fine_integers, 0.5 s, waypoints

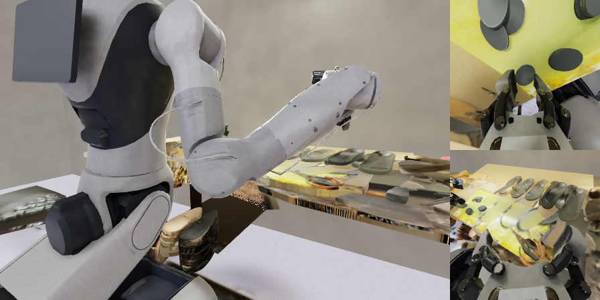R 352 -444 193, 88 37 -30, 37 -93 -5, 126. L 436 53 20, 18 -14 -97, -66 -75 -1, 34. Camera -410 -588 235, 83 54 -17, 54 -84 -1
35162,-44381,19280,-23072,-4039,-16750,12620,43633,5333,1980,28552,-10789,3389,3405

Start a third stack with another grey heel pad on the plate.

35162,-44380,19280,-23072,-4039,-16750,12620,43638,5548,1226,28599,-10697,3423,2064
